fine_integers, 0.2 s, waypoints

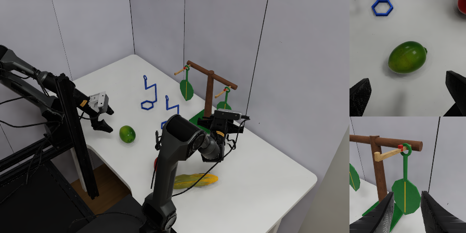R 432 -174 223, 85 53 -9, 53 -85 -1, 36. L 157 186 115, 51 -39 -77, -61 -79 -1, 100. Camera -341 -748 1080, 50 54 -68, 74 -68 0
43163,-17409,22338,-19999,-5664,-18228,3596,15671,18634,11513,26189,-9013,9517,9980

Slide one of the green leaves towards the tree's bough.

43945,-16679,22131,-19598,-5891,-18259,3482,15667,18625,11522,26173,-9028,9507,9980
